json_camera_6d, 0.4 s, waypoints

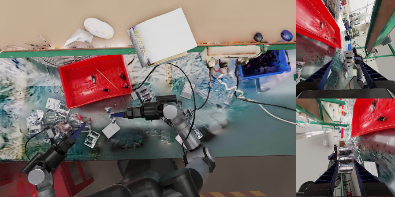R -170 79 912, -99 2 16, 16 -2 99, 50. L -317 131 897, 60 -77 22, 29 -5 -96, 89. Camera 1071, 0 -8 -100
{"right": {"position": [-0.170, 0.079, 0.912], "rotation": [-0.028, -0.999, -0.016, 0.159, -0.021, 0.987], "gripper": 0.050}, "left": {"position": [-0.317, 0.131, 0.897], "rotation": [-0.747, -0.636, -0.193, 0.289, -0.049, -0.956], "gripper": 0.089}}

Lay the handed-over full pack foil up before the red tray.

{"right": {"position": [-0.203, 0.100, 0.902], "rotation": [-0.005, -0.997, 0.075, 0.005, 0.075, 0.997], "gripper": 0.008}, "left": {"position": [-0.284, 0.129, 0.898], "rotation": [-0.730, -0.683, -0.012, 0.081, -0.069, -0.994], "gripper": 0.088}}
